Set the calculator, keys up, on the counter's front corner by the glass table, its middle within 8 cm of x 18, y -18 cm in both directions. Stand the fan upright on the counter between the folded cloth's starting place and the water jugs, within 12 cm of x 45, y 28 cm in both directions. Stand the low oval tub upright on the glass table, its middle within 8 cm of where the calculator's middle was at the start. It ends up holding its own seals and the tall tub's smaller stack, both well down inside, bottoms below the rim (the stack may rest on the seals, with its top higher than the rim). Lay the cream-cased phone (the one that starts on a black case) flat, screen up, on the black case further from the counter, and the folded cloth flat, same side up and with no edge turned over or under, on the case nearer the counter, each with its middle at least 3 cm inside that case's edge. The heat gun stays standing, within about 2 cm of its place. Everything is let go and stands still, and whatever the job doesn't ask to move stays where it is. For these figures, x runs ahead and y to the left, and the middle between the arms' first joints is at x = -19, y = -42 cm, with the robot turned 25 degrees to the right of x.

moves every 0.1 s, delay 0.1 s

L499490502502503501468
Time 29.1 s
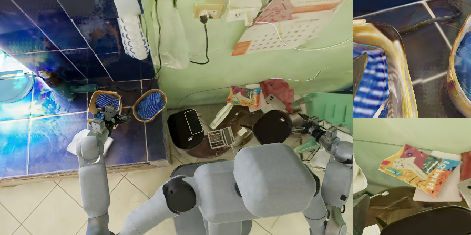C576 R654801327460561568587501550089e652758191 L430761334524558578596498472089e428724187

L499480503504506501468
L495482508506512504475
L492489511506518506492e485481520
L490497510503522507500e479477531
L488501509500523509500
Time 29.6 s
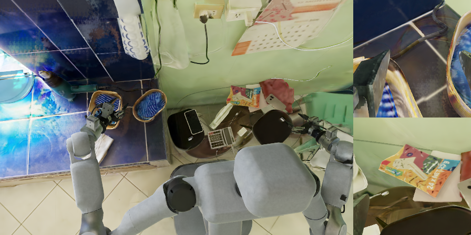C576 R654801327460561568587501550089e652758191 L431755337539553575587507451057e424720193

L487502508497522511500
L487501508495522512500
L487498506494521513500
L487498504493520513500
L487496501493517513500
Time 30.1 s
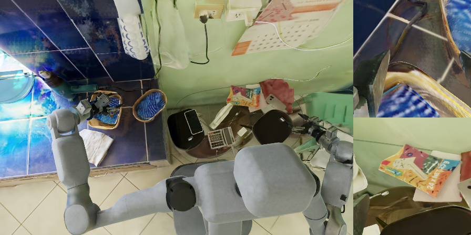C576 R654801327460561568587501550089e652758191 L428756339553568550556516419057e415711215

L486496501494516514500
L488496499495512511500
L491496499496509509500
L492497498498506507500
L493498498498505506500
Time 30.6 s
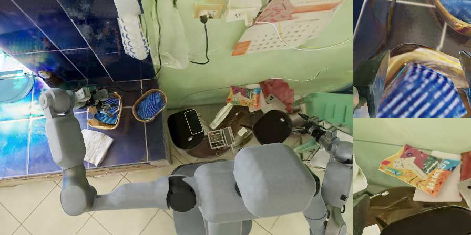C576 R654801327460561568587501550089e652758191 L423755339548582531532517407057e413705230

L494500496497505506500
L494499496497505506500
L493499496498505506500
L491500495498505507500
L489499493497507510500
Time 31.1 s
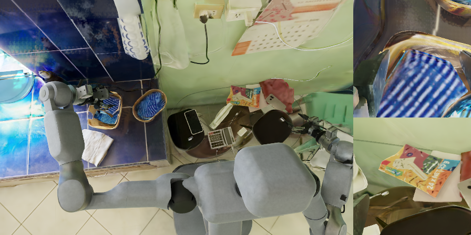C576 R654801327460561568587501550089e652758191 L421754337541588524521516404057e414694233

L487499491496509512500
L482499486495512516500
L478500481495515519500
L475499479497516521500
L474499478498516521500
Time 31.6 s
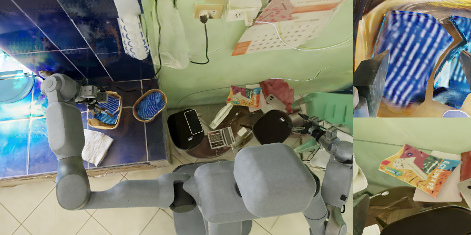C576 R654801327460561568587501550089e652758191 L411754331519597512497512401057e417682235

L479499481498516517500e505488486
L483499484498516515500e506486488
L487499489498512511500
L493500493497509507500
L496500497498505504500e505487501
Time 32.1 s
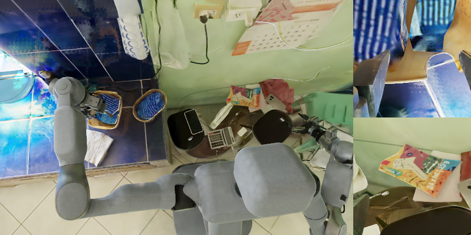C576 R654801327460561568587501550089e652758191 L401753324495600507470505405057e419677229

Le505489500
L500501498
hold
hold
hold
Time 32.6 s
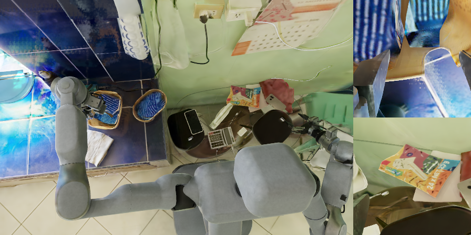C576 R654801327460561568587501550089e652758191 L401753323493600506467503406057e420674230

hold
L500512500500501500500
L500524499500503500500
L501537497500504499500
L501542497500504499500e501497503
L501536497e504488506
L498527494
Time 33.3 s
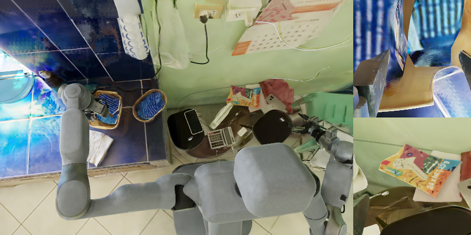C576 R654801327460561568587501550089e652758191 L401767324494599508462505408057e419677229

L499522495
L500520495
L499515494e501499500
L499511493e502496499
L498506493
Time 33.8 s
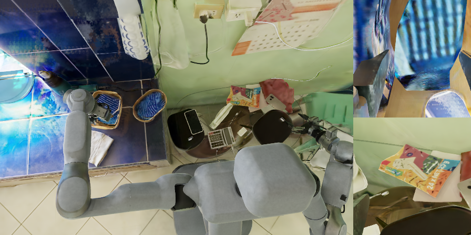C576 R654801327460561568587501550089e652758191 L400776322494600508462505408057e419677230

L499504496
L500502498500500500474
L500501499500500500474
L500501499499500500480
L500501499499500500486
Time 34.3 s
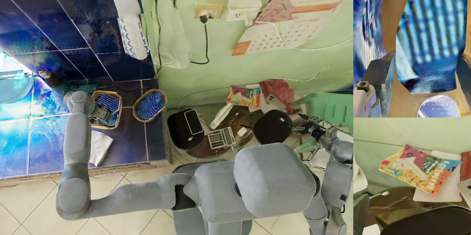C576 R654801327460561568587501550089e652758191 L400777321493600507462504408045e419676229

L500501499500500500486
L500501499500500500486
L500493499
L500485500
L499469501
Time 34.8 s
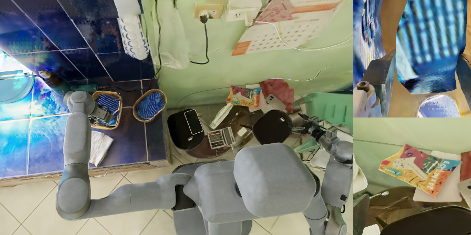C576 R654801327460561568587501550089e652758191 L401776320494600506462503408045e420675229

L497458502
L496452504e515470499
L497453504e517467501
L496461502
L496470500
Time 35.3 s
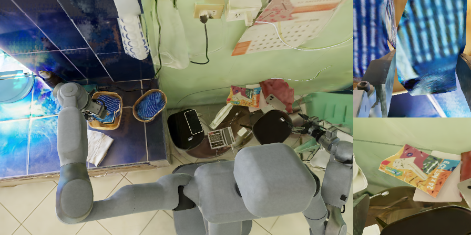C576 R654801327460561568587501550089e652758191 L401757321494600506461504408045e425665229

L497483501
L497491502e506491502
L499497501e504493502
L499498500
hold
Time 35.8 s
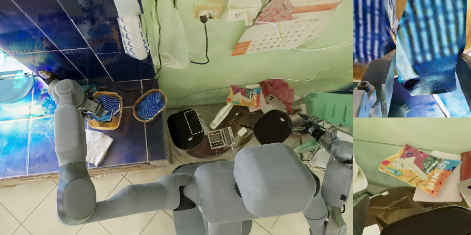C576 R654801327460561568587501550089e652758191 L400751320493600506462503408045e428660229

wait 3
L507492504500498500490
L514486506500495500490
L531489510500490501490
L546497512500486501490e524469516
L559503514499484500490e530465523
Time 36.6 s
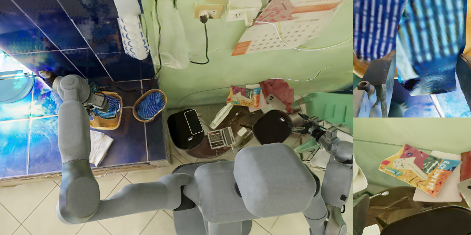C576 R654801327460561568587501550089e652758191 L409747324493599507474505404045e432655232

L560506513498481500490
L563510513498480500490
L565510514499480501490
L563515513499482500490
L560519513499483500490
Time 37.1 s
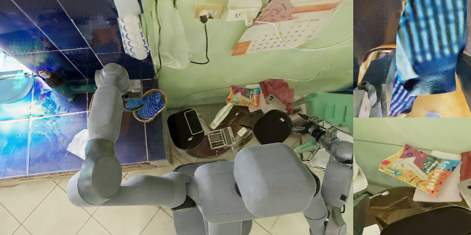C576 R654801327460561568587501550089e652758191 L439749332491600504511505401045e445642245

L543529509499488500490
L529536506499494500490
L513536500498497500490
L505529498
L501519498
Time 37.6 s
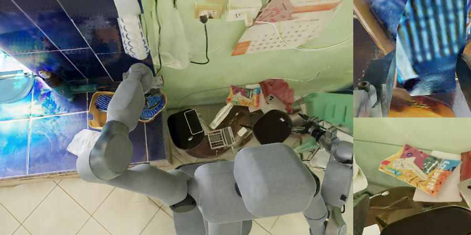C576 R654801327460561568587501550089e652758191 L455763336490600502527504404045e449642258

L501513498
L501507499e506497505
L501505498e508495504
L499503497499500500515
L499502497499500500515
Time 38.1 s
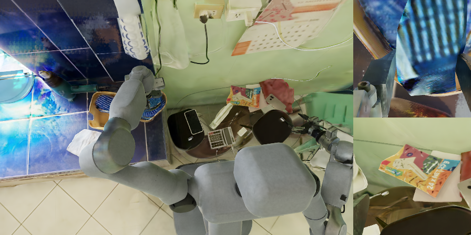C576 R654801327460561568587501550089e652758191 L456768336491600502527504404046e450642261

L499502498500500500511
L499501498
L500501498
hold
hold
